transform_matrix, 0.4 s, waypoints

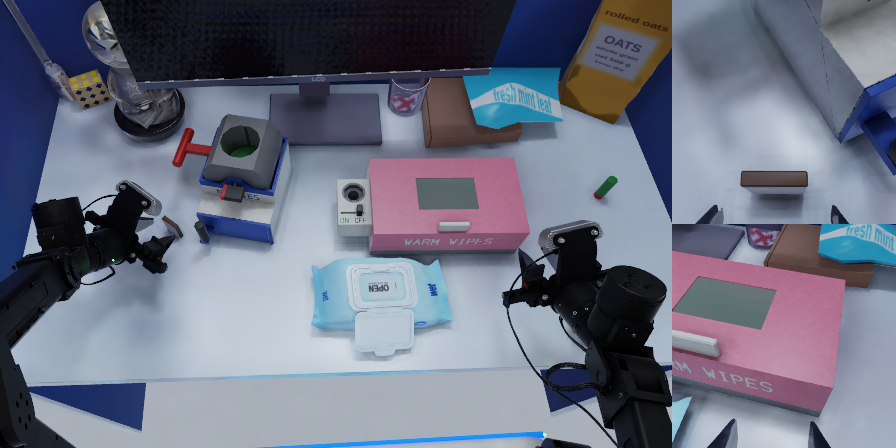R 307 -310 157, 87 15 -47, 17 -99 -1, 35. L 428 285 47, 60 -47 -65, -63 -78 -1, 53. Camera 7 20 851, 46 -5 -89, -6 -100 2
right matrix: 0.468 0.171 0.867 0.307 0.076 -0.985 0.153 -0.310 0.881 -0.006 -0.474 0.157; gripper: 0.035
left matrix: 0.498 -0.630 0.596 0.428 -0.416 -0.777 -0.473 0.285 0.761 -0.012 -0.649 0.047; gripper: 0.053

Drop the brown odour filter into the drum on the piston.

right matrix: 0.467 0.170 0.867 0.308 0.076 -0.985 0.153 -0.310 0.881 -0.006 -0.474 0.157
left matrix: 0.494 -0.627 0.603 0.440 -0.410 -0.779 -0.474 0.276 0.767 -0.013 -0.642 0.038; gripper: 0.054
